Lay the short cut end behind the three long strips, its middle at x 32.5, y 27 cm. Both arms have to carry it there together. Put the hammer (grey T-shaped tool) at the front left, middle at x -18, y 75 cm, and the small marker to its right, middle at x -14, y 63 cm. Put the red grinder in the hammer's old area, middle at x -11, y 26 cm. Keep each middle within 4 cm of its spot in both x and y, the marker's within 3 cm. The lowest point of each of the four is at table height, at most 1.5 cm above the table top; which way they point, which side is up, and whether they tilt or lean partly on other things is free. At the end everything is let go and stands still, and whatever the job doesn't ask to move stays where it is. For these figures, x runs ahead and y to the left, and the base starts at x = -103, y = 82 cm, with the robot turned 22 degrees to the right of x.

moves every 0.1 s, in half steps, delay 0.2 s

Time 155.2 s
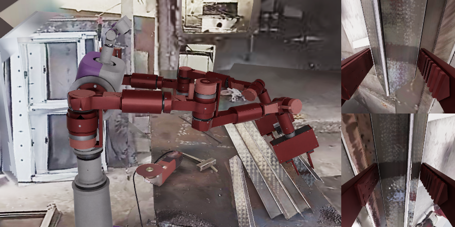C521 R630694605543590502590457505053e523615550 L627695673544590503410544495053e515628716 E500554

R500522498 L500522500
R500514500 L500516500
R500512500 L500514500
R500506502 L500506500
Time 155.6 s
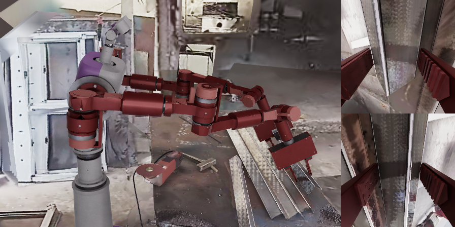C521 R629701605543590503590457505053e524618550 L626702673544590503410544495053e514631717 E500554

hold
hold
hold
R502500500500500500514 L500498500500498498514
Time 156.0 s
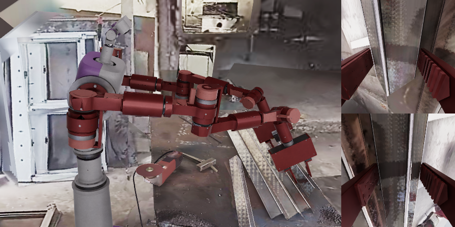C521 R629701605543590503590457505053e523619550 L626702673544590503410544495053e514631717 E500554

R500500500500500500508 L500500500500498500508
hold
hold
hold
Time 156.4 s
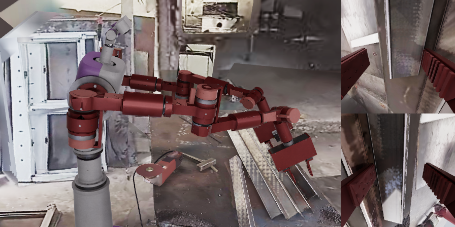C521 R629701606543590503590457506062e523619550 L627702673544590503411544493062e514631717 E500554

hold
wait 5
R498486500 L496486500
R492474500 L492476500
R490458498500504502500 L490458502498498502500
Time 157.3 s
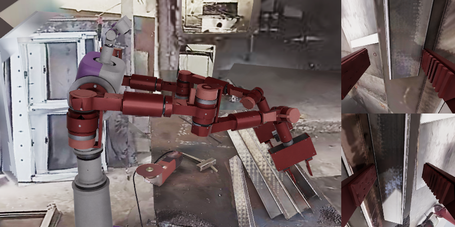C521 R629701605543590503590457505062e524618550 L626701673544590503410544494061e514630717 E500554

R488446498500506506500 L488444502498496506500
R482422497502510510500 L460444486498492510469
R476402491502512512500 L429452469497488514469
R448424460503514514500 L410478458497488516489
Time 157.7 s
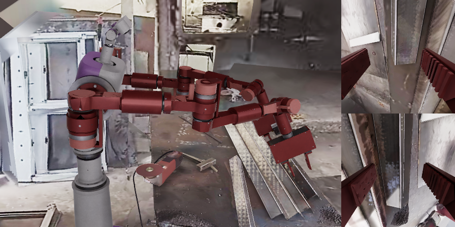C521 R625686604538593501593462500062e524611545 L619690671538592504408539488038e515626721 E500554

R421458429503516516500 L396500450495490516500
R414480410501516516500 L392508447495490516500
R416488400501516514500 L392510447497490516500
R410490408503514514500 L390510445497490514500
